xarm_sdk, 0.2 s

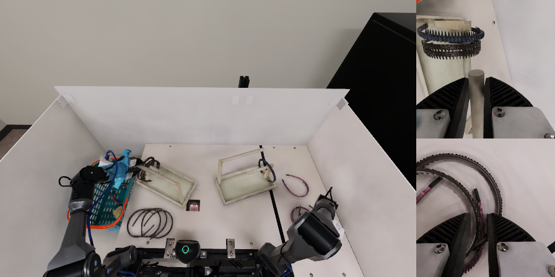R 116 -514 27, -17 -12 -98, -79 61 6, 19. L 334 273 242, 63 -31 -71, 64 -31 70, 17. Camera -61 -38 923, 64 0 -77, 1 -100 1
right.set_servo_cartesian([115.7, -513.6, 27.3, 176.4, -11.4, -127.2])
right.set_gripper_position(174)
left.set_servo_cartesian([334.4, 273.1, 242.3, 135.5, 0.3, 64.0])
left.set_gripper_position(154)

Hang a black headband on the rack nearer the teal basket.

right.set_servo_cartesian([115.9, -513.3, 27.4, 176.4, -11.4, -127.1])
right.set_gripper_position(142)
left.set_gripper_position(0)
